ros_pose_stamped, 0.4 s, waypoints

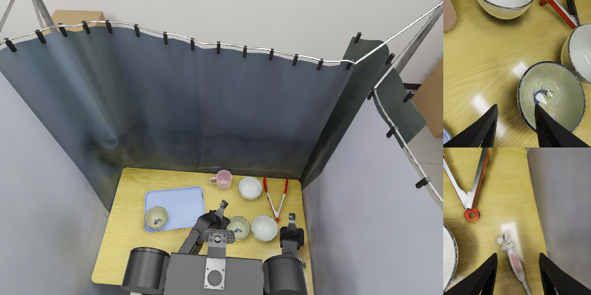R 290 -341 104, 57 -30 -76, -14 -95 28, 45. L 321 -24 101, 43 -48 -76, -56 -81 19, 40. Camera -137 -8 1357, 57 2 -82, 7 -100 2
right_pose: {position: {x: 0.2900, y: -0.3414, z: 0.1038}, orientation: {x: 0.938, y: -0.022, z: 0.310, w: 0.154}}
right_gripper: {position: 0.0449}
left_pose: {position: {x: 0.3211, y: -0.0244, z: 0.1014}, orientation: {x: 0.905, y: -0.251, z: 0.289, w: 0.185}}
left_gripper: {position: 0.0403}

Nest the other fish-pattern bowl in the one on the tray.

right_pose: {position: {x: 0.2901, y: -0.3412, z: 0.1039}, orientation: {x: 0.938, y: -0.023, z: 0.311, w: 0.154}}
right_gripper: {position: 0.0445}
left_pose: {position: {x: 0.3231, y: -0.0281, z: 0.1059}, orientation: {x: 0.902, y: -0.254, z: 0.293, w: 0.191}}
left_gripper: {position: 0.0411}
